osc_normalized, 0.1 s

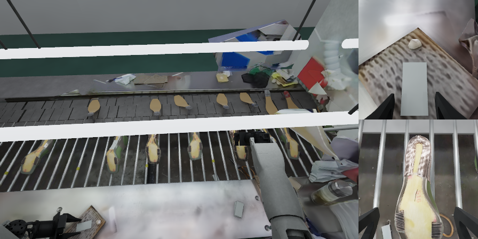R 687 -294 81, 59 3 -81, 4 -100 0, 86. L 280 489 26, 15 -71 -69, -98 -21 0, 46. Base. Camera 157 62 900, 63 -1 -78, -1 -100 0

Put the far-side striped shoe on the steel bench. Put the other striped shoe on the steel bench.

[0.000, 0.000, 0.000, 0.000, 0.000, 0.000, -0.94, -0.007, -0.011, 0.064, -0.003, 0.007, 0.012, -0.07, 0.000, 0.000, 0.000]
